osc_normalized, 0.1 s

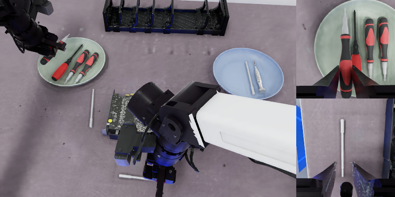R 190 -31 66, 2 20 -98, 100 -3 1, 24. L 485 292 75, 32 -11 -94, -30 -96 1, 20. Camera -38 -41 621, 59 7 -81, 11 -99 0

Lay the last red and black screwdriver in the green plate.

[0.000, 0.000, 0.000, 0.000, 0.000, 0.000, 0.44, 0.000, 0.000, 0.000, 0.000, 0.000, 0.000, 1.00]
